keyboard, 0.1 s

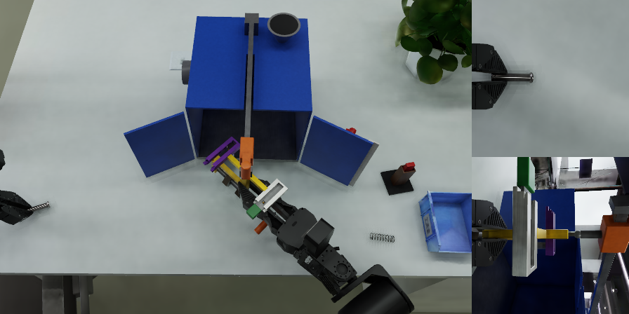R 10 771 332, -70 5 71, 72 0 70, 12. L -497 844 303, 23 97 12, 46 0 -89, 11. Camera 871, -1 89 46, 100 1 0

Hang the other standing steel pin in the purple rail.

R> x12 L> a1 f3 j1 x5
